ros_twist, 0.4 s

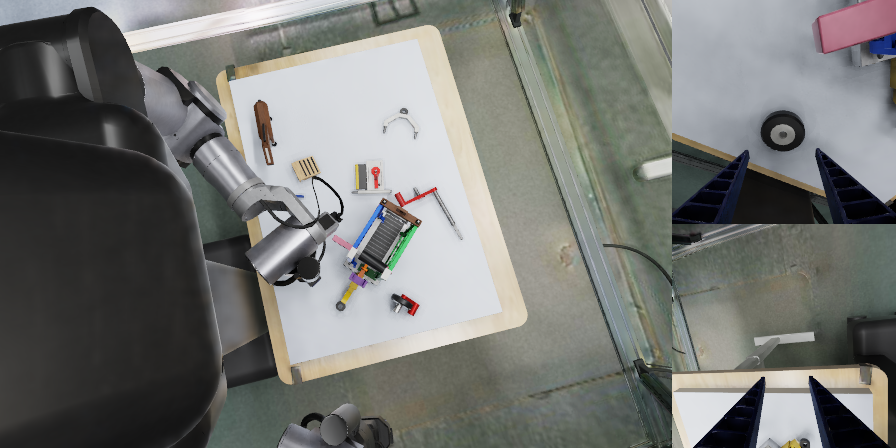R 201 -291 153, 18 -21 -96, -97 12 -21, 45. L 145 42 50, 0 1 -100, 49 -87 0, 67. Camera 211 -50 995, 4 16 -99, 97 -24 0

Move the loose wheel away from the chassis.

right_twist: {linear: {x: 0.000, y: 0.002, z: 0.002}, angular: {x: 0.00, y: 0.00, z: 0.00}}
right_gripper: {position: 0.044}
left_twist: {linear: {x: 0.000, y: 0.002, z: -0.014}, angular: {x: 0.00, y: 0.00, z: 0.00}}
left_gripper: {position: 0.068}
